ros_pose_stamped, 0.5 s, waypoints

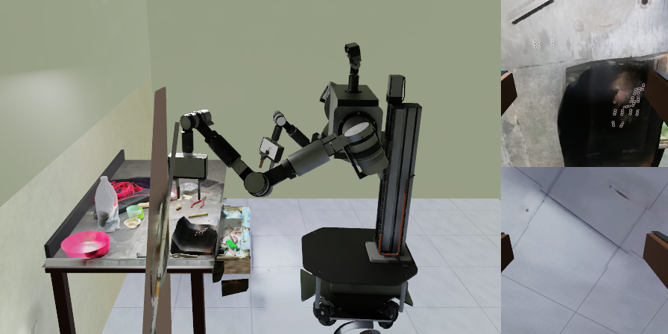R 466 -461 -77, 28 1 -96, 64 -75 18, 74. L 721 410 128, 2 0 -100, -100 0 -2, 73. Base. Camera 358 2108 873, 7 -94 -34, -100 -7 0
right_pose: {position: {x: 0.4657, y: -0.4615, z: -0.0766}, orientation: {x: 0.926, y: 0.350, z: 0.136, w: 0.045}}
right_gripper: {position: 0.0740}
left_pose: {position: {x: 0.7207, y: 0.4102, z: 0.1280}, orientation: {x: -0.708, y: 0.707, z: -0.008, w: 0.008}}
left_gripper: {position: 0.0730}
base: {forward: 0.0000, left: 0.0000, turn_left: 0.000}

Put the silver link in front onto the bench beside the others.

finished: true
